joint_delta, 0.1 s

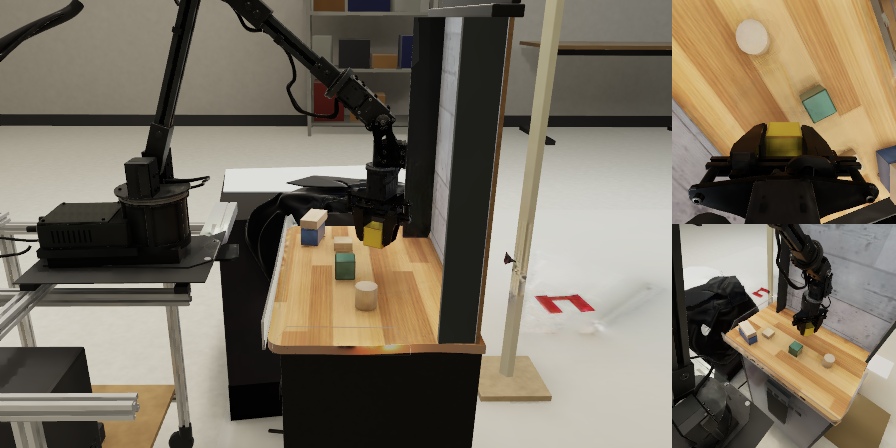R joints -5 18 22 0 51 -62, 313 -34 70, -2 0 -100, -83 56 1, 30. Camera 198 -774 359, 7 94 -35, 100 -8 0

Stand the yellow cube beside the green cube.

R542464560500470449488
